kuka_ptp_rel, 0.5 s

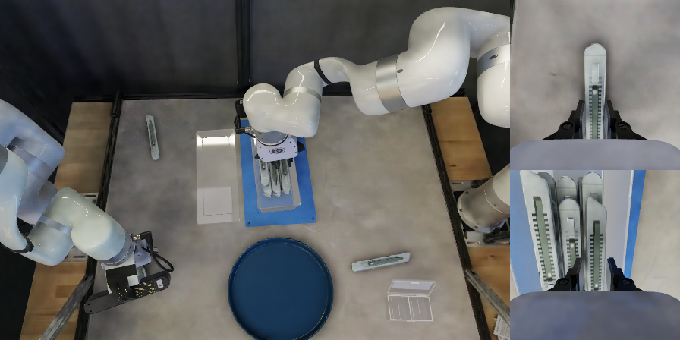R joints -8 31 -6 82 -1 61 76, 136 -21 63, 1 -19 -98, 6 -98 19, 27. L joints -25 -20 -10 1 -9 19 48, -113 350 17, 0 0 -100, 31 -95 0, 22. Camera -323 60 978, 43 -1 -90, -3 -100 -1

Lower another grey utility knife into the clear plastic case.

R: PTP_REL {A1 0.05, A2 -1.53, A3 0.00, A4 1.20, A5 -0.08, A6 2.70, A7 0.01}
R: GRIP(25.9)
L: PTP_REL {A1 -0.08, A2 -7.72, A3 0.18, A4 0.32, A5 0.16, A6 8.12, A7 0.11}
L: GRIP(0.0)
